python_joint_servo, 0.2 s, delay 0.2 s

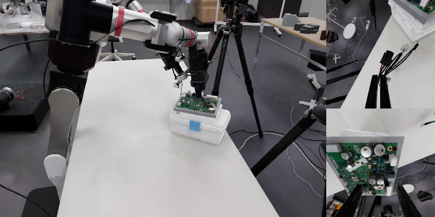R joints -96 -20 83 -47 102 -68 -7, 472 -19 195, 15 -6 -99, 48 88 2, 74. L joints -62 75 -78 -103 37 24 78, 424 239 189, 51 -28 -81, -80 -49 -34, 3. Camera 124 -1061 749, 14 85 -51, 99 -16 0
right.servo_j([-1.667, -0.343, 1.452, -0.822, 1.780, -1.188, -0.126])
right.gripper.move(0.074)
left.servo_j([-1.086, 1.303, -1.361, -1.802, 0.638, 0.412, 1.355])
left.gripper.move(0.003)

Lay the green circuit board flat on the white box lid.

right.servo_j([-1.671, -0.399, 1.424, -0.901, 1.758, -1.211, 0.033])
left.servo_j([-1.035, 1.250, -1.336, -1.672, 0.518, 0.215, 1.427])
left.gripper.move(0.000)
